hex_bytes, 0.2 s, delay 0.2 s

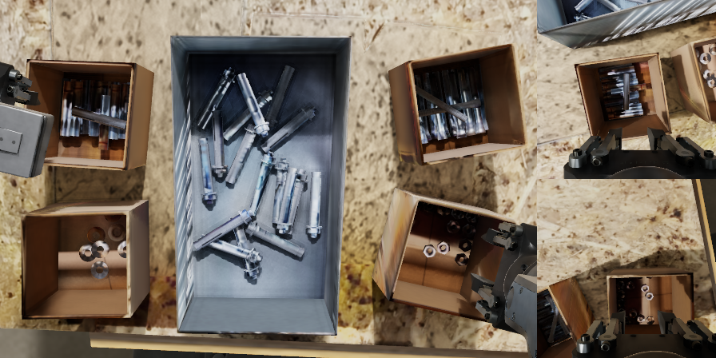R 215 674 -126, -1 100 -1, -25 -1 -97, 37. L -233 670 12, 0 100 0, -25 0 -97, 30. Camera 836, 0 100 -7, 100 0 0

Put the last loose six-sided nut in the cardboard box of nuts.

8007F48068008008009F7800800800800800800B4F
